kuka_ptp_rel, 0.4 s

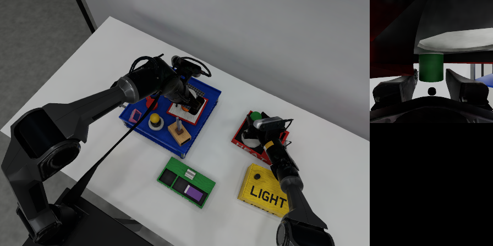R joints 10 160 -109 -50 -34 36, 609 -37 54, 70 63 -34, -67 74 0, 49. L joints -16 119 -96 6 53 -14, 473 191 190, 34 -3 -94, 7 100 0, 97. Camera 167 1 835, 34 20 -92, 52 -86 0

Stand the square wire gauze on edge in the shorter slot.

R: PTP_REL {A1 -1.50, A2 -4.15, A3 8.18, A4 1.82, A5 -3.69, A6 -3.98}
R: GRIP(48.2)
L: PTP_REL {A1 0.42, A2 1.97, A3 -0.03, A4 -0.09, A5 -1.58, A6 0.22}
L: GRIP(97.6)
